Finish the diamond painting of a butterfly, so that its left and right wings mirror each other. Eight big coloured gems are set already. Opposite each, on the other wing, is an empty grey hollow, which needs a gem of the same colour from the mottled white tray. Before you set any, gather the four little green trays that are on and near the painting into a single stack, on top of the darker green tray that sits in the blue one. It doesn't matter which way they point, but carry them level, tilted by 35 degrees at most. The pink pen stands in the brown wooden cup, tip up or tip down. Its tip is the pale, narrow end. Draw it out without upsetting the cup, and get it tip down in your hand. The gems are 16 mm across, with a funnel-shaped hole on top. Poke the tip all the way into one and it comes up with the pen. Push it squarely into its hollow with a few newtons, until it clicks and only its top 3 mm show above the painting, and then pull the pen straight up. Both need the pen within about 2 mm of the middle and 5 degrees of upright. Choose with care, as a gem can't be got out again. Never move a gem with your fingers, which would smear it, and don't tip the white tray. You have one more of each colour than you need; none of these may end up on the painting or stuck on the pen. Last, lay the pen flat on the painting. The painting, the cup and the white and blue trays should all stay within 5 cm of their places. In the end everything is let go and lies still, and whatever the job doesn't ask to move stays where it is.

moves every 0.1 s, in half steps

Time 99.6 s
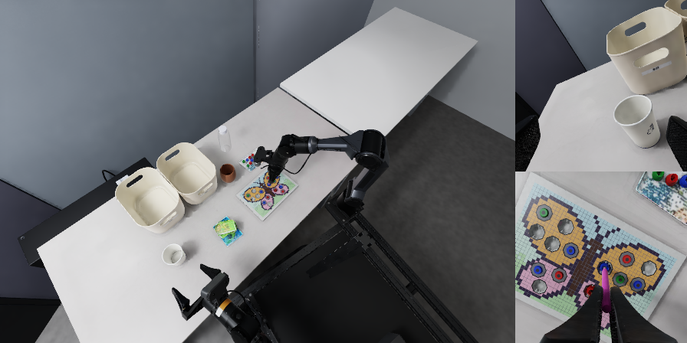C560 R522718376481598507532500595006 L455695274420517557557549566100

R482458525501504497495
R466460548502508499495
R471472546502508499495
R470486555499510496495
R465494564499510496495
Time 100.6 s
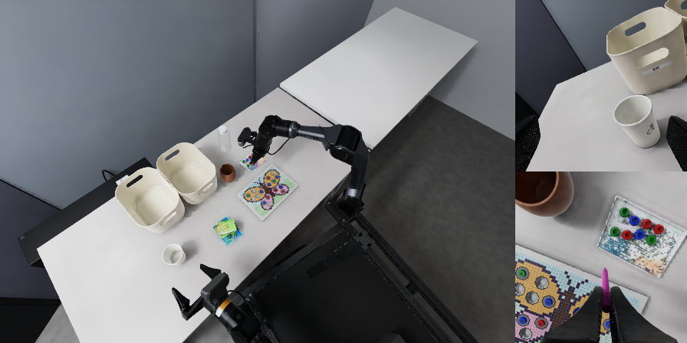C560 R506712394481598509542500591006 L455695274420517557557549566100

R473494556499510498495
R479498545499508496495
R483500537499508496495
R486502534500508496495
R490500530501506497495
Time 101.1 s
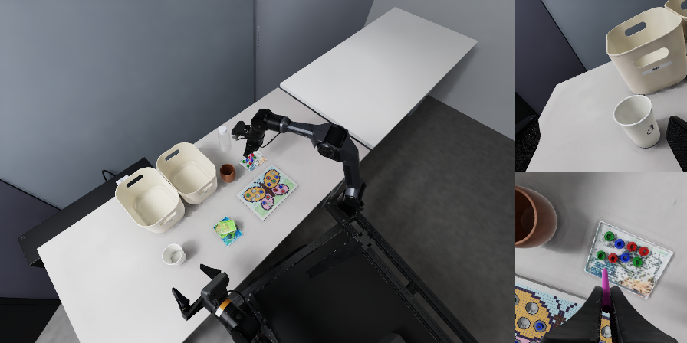C560 R500713402482598509546500589006 L455695274420517557557549566100

R494500528499506498495
R499498524
R503502518
R505506513
R506508510
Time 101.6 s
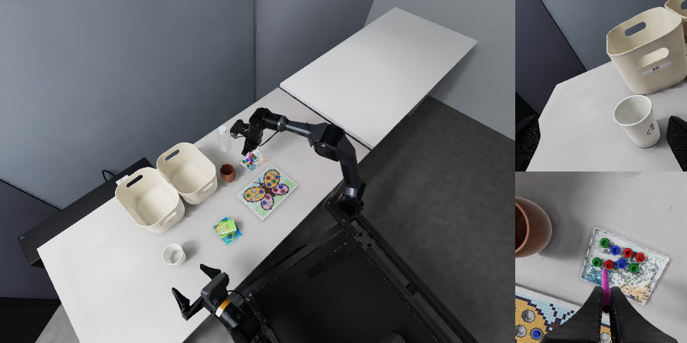C560 R499714404482598509547500588006 L455695274420517557557549566100

R504510511
R504510509
R504510511
R506508509
R506508509
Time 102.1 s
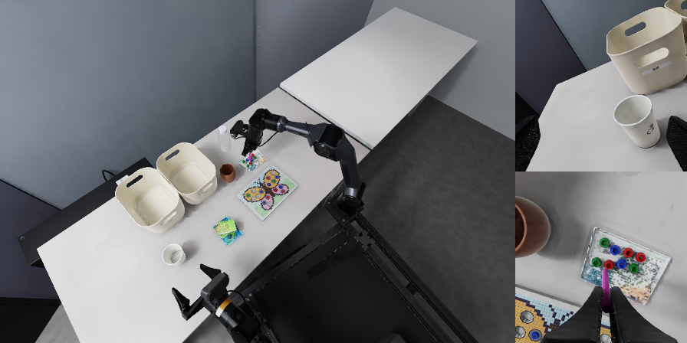C560 R499715404482598509547500588006 L455695274420517557557549566100

R504506509
R504504509
R504502509
R504502509
R504502509
R503500507
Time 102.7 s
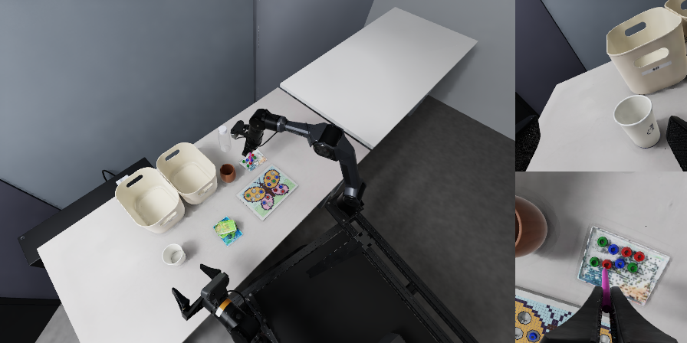C560 R500716405483598509548500588006 L455695274420517557557549566100

R501498504
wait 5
R499500503
R501504504
R501506502
R501508502
R501512502
R501512502
R501514502
R503516501
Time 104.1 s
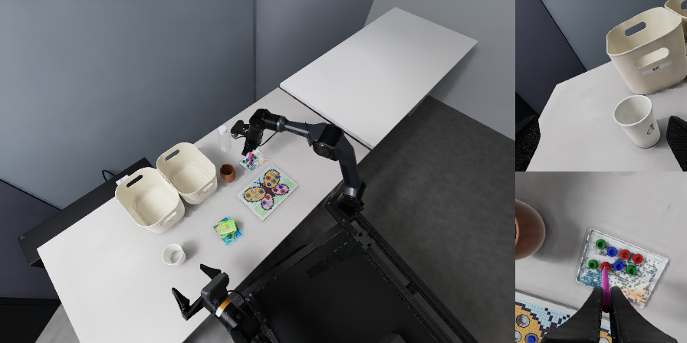C560 R499717405482598510548500588006 L455695274420517557557549566100

R503518501
R504518500
R504520500
R504522499
R506526498
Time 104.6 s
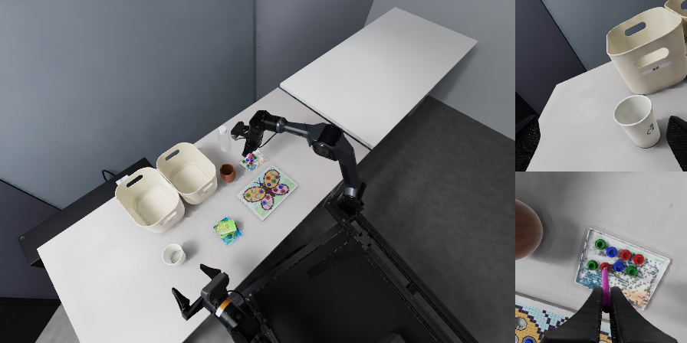C560 R499719405482598510548500588006 L455695274420517557557549566100

R507526497
R506522498
R506518498
R506516498
R506514498
R502496499
R498476501
